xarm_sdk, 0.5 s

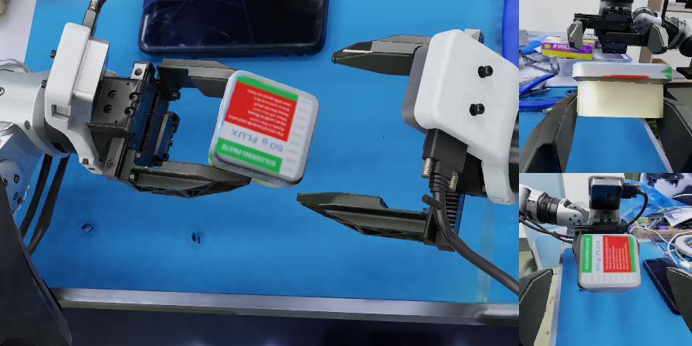R 242 -48 137, 11 99 -9, 99 -11 -2, 82. L 249 17 107, -10 -99 6, -99 10 2, 55. Camera 7 -202 708, 32 31 -90, 14 -95 -27
right.set_servo_cartesian([241.9, -48.1, 136.7, -168.2, -85.0, 71.9])
right.set_gripper_position(850)
left.set_servo_cartesian([248.8, 16.9, 106.6, 20.0, -86.1, 64.5])
left.set_gripper_position(567)

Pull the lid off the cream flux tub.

right.set_servo_cartesian([242.0, -46.8, 140.6, -171.0, -85.6, 74.5])
left.set_servo_cartesian([249.8, 16.9, 110.5, 10.5, -85.4, 73.9])
left.set_gripper_position(139)
